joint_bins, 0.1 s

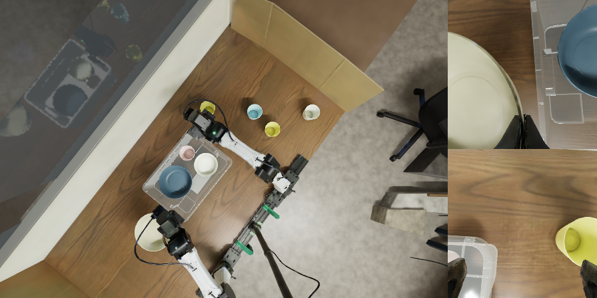R joints 2 122 114 -51 1 -2, 541 -242 185, 51 1 -86, 4 -100 2, 90. L joints -18 91 86 -57 -15 -4, 381 184 237, 50 14 -86, -9 -97 -21, 4. Camera 307 -146 1443, 5 -6 -100, -79 -61 0

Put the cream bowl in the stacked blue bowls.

124 129 128 130 127 127 245 122 133 133 128 128 127 0
